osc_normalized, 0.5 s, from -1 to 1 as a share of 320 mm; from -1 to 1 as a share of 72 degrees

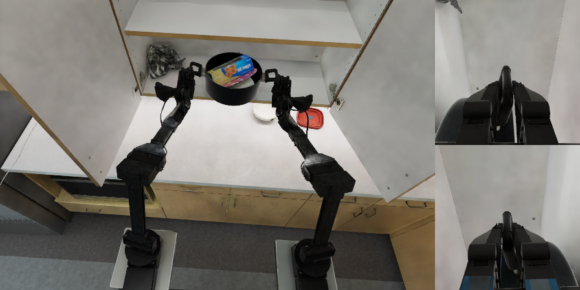R 658 -181 470, 100 0 -3, -3 3 -100, 12. L 664 185 481, 100 0 0, 0 0 100, 15. Camera -176 42 1183, 56 1 -83, 5 -100 2

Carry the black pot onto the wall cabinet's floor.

[0.221, 0.002, -0.032, -0.001, -0.002, -0.003, 1.00, 0.217, -0.002, -0.035, -0.004, -0.001, 0.004, 1.00]
